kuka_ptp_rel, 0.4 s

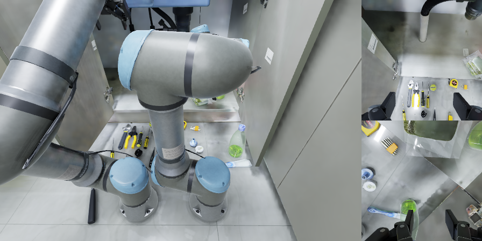R joints 74 -95 109 -100 -111 -52, 421 -217 243, -13 -33 -93, 62 -76 18, 52. L joints 72 -118 84 -82 -81 -17, 369 208 568, 48 2 -88, 2 -100 -1, 88. Camera -344 -41 739, 76 1 -65, 0 -100 -2

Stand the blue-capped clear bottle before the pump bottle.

R: PTP_REL {A1 -2.59, A2 -7.75, A3 14.83, A4 -1.17, A5 -18.88, A6 -14.83}
